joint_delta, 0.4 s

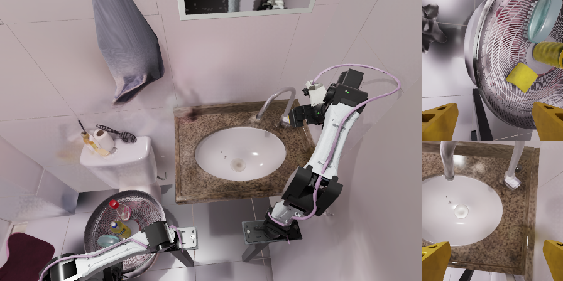R joints -34 86 99 -78 -20 -36, 300 -321 299, 52 7 -85, 12 -99 0, 87. L joints 111 166 60 21 18 13, -56 476 -288, 26 19 -95, 95 11 29, 69. Camera -171 36 930, 54 -3 -84, -8 -100 -1

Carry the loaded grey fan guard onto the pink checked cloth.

R500500500500500500501 L505497493504458506501
